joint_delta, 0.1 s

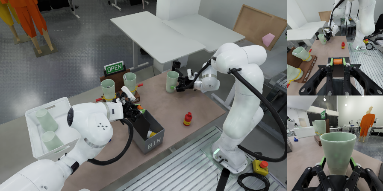R joints 4 17 -26 -142 110 98 -155, 557 -388 71, 67 73 -13, 74 -68 0, 83. L joints -70 -50 28 -157 -43 154 79, 295 48 311, 5 -88 -48, -100 -6 0, 31. Camera -182 337 982, 59 -38 -72, -54 -84 1

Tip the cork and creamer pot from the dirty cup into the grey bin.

R504502503504507506501499 L500500500500500500500469
